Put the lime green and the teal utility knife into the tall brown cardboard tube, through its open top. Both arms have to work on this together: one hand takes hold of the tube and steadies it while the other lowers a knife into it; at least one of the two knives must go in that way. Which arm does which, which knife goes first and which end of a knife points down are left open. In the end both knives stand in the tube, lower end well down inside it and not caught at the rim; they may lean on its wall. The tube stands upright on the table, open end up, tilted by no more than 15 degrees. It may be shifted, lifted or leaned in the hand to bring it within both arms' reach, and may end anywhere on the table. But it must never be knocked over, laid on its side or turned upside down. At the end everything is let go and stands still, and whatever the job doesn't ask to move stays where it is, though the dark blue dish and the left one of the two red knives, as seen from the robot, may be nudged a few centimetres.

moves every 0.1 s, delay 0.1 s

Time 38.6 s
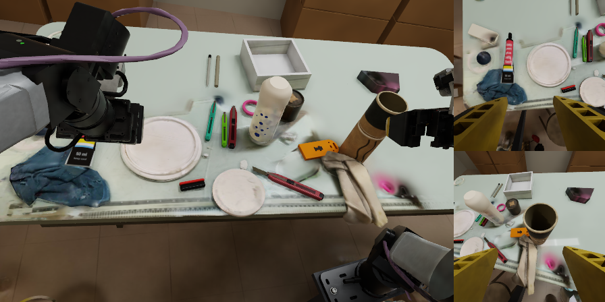C552 R600602352471565570595508532094 L466612340497587549600501504065

R508511507530488503500 L557533547510502499494
R506514508530489503500 L559532547510502499491
R507515508530490503500 L561528549510503498494
R505514508529491502500 L560520551512503497491
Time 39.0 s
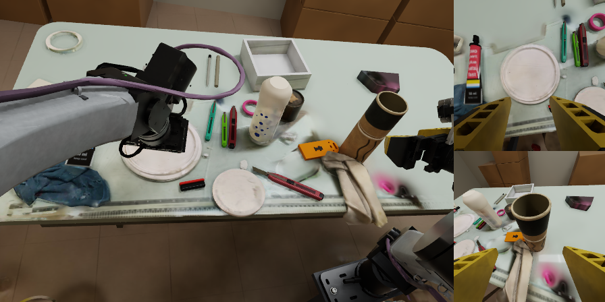C552 R604612352463547580592509537094 L484628351499586550600503498055

R507510508529492501500 L558517549512503497494
R506504507526493499500 L547513541510502497494
R506500505523494498500 L538510533508501498500
R503492504518494496500 L522502522507500498500
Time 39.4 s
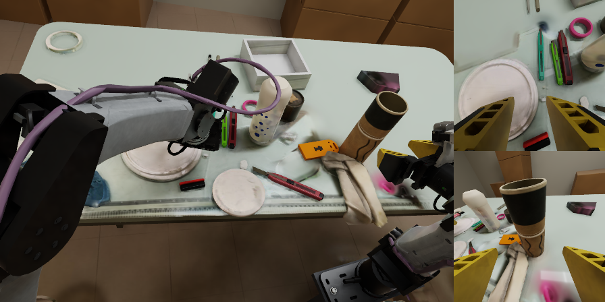C552 R606622353458529586591508541094 L501638363503583555600502492046

R501490503514495497500 L511496515506499499500
R498489502510496498500 L504493510505498499500
R497491500507497499500 L503493509504498499500
R496493499505498501500 L503494508503498499500
